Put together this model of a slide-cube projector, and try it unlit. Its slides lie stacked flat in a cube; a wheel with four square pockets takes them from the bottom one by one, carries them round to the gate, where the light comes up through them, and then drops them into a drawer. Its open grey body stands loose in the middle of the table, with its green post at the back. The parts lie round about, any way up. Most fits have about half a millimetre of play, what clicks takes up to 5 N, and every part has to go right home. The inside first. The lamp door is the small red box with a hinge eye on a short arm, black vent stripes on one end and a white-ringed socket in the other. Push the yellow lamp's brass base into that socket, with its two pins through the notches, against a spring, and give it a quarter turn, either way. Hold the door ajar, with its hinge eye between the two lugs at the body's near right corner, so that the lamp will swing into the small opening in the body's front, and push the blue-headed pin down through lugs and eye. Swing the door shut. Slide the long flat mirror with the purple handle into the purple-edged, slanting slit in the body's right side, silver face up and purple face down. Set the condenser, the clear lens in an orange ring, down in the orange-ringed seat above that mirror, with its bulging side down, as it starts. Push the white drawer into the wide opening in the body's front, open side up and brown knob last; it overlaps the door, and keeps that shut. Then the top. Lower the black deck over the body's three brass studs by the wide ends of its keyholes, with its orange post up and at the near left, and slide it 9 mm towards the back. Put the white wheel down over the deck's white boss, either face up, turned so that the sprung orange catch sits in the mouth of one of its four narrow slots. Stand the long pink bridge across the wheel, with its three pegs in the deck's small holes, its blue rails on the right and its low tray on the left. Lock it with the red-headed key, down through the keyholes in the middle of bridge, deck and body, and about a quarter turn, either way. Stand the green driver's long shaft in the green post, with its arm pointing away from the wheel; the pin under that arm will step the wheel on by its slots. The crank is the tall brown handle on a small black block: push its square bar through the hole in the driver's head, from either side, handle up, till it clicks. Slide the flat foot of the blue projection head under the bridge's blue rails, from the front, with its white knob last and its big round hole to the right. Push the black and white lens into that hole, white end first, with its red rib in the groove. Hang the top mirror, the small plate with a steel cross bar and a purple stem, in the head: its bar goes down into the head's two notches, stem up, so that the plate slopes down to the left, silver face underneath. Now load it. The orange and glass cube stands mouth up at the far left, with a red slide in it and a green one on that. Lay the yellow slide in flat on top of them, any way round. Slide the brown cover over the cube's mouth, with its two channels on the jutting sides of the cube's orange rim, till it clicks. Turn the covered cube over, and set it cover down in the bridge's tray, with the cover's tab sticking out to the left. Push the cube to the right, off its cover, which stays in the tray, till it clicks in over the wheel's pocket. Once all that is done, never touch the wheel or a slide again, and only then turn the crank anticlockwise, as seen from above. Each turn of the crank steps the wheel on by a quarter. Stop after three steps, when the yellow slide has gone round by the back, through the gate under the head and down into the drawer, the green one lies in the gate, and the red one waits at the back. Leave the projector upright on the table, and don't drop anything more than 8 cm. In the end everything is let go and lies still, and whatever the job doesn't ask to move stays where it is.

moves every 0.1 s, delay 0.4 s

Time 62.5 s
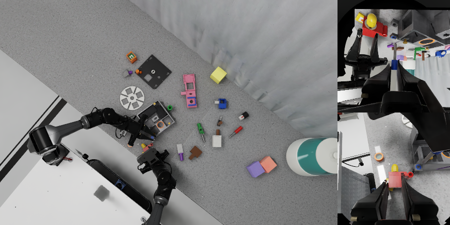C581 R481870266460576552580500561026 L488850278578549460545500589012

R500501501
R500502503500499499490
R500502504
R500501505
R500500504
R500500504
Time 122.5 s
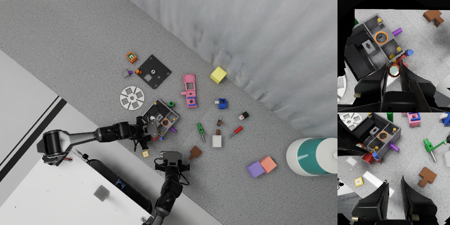C581 R511858261501583556600500498024 L493861290545589511523500403025

L506492507502497495490
L505488505502498495490
L503488504502499496490
L502488504502499496490
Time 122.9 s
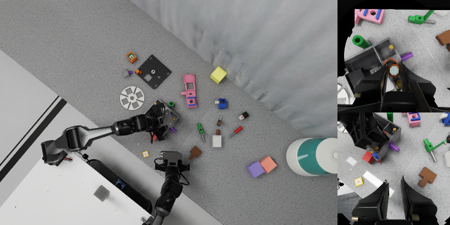C581 R511858261501583556600500498024 L504864297543589515532500405025

L502488504502499496490
L502488504502499497490
L501489503501499497490
L501489502
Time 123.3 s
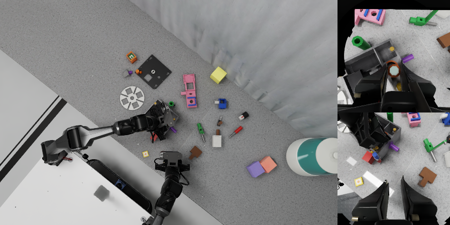C581 R511858261501583556600500498024 L505864297544589515532500405025

L501490501
L501490501
L501491500
L501494500
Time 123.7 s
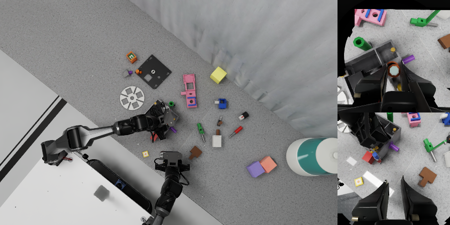C581 R511858261501583556600500498024 L505864298544588516533501406025

L501496500
L501498500
hold
hold
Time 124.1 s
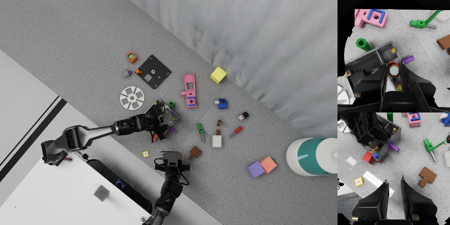C581 R511858261501583556600500498024 L505862298545588516533500406025

L501501501
L501504503
L501506503
L501508502
L499510501
L499511500
L498510499
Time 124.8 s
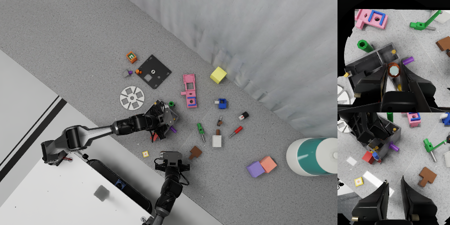C581 R511858261501583556600500498024 L505861299547587517534500406025

L499508499
L498508499
L498508499
L498508499
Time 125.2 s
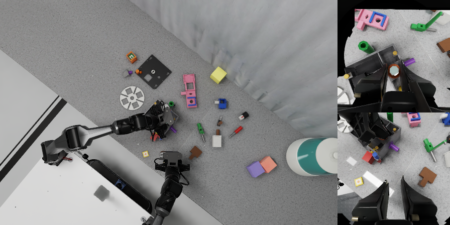C581 R511858261501583556600500498024 L506862300547586517534500406025

L499507499
L500505499
L500504499
L500503499
hold
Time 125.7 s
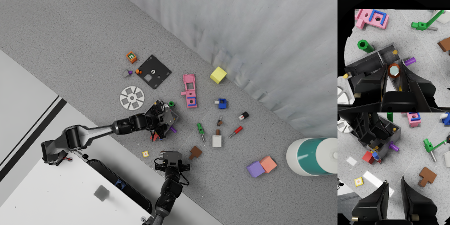C581 R511858261501583556600500498024 L505863300547587517534500406025

hold
hold
hold
hold
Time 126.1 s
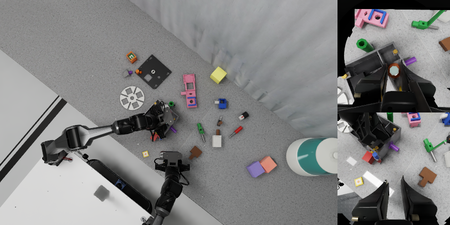C581 R511858261501583556600500498024 L505864300546587517534500406025

L499501499
hold
hold
hold
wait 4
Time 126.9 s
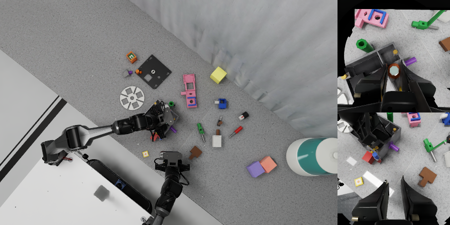C581 R511858261501583556600500498024 L505864300547587517534500406025

L499502499500501501490
L499502499
hold
hold
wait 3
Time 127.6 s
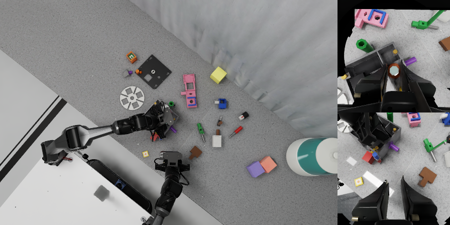C581 R511858261501583556600500498024 L505864300547587517533501406025

hold
L499502499
L499503499
L499504499
L498505499
L500505499
L501505500
L500505501
L500506501
L500507501
